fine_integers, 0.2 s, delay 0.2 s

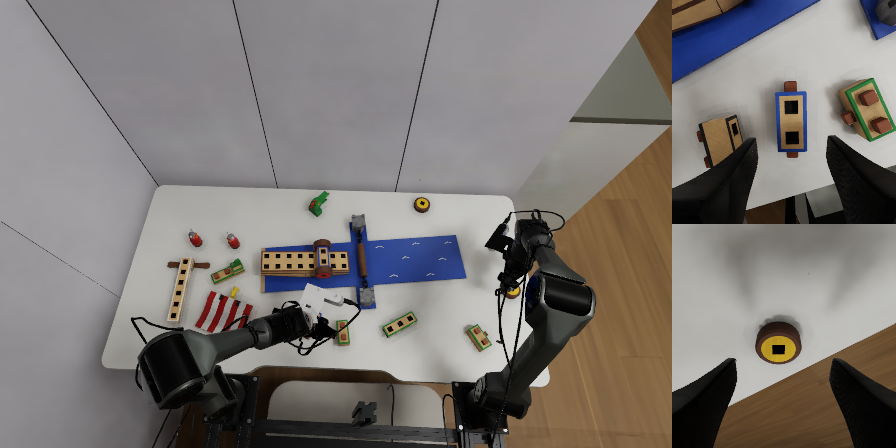R 321 -443 73, -13 -19 -97, 78 -63 2, 75. L 177 120 90, 25 -7 -96, -33 -94 -1, 55. Camera -82 42 1089, 48 1 -88, 2 -100 0
32086,-44274,7317,27180,12943,-2966,7531,17687,11990,9013,30385,-5233,4120,5465

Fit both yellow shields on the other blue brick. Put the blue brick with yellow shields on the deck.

31605,-44440,6854,27146,13085,-3405,7580,17674,11984,8985,30372,-5237,4124,5580
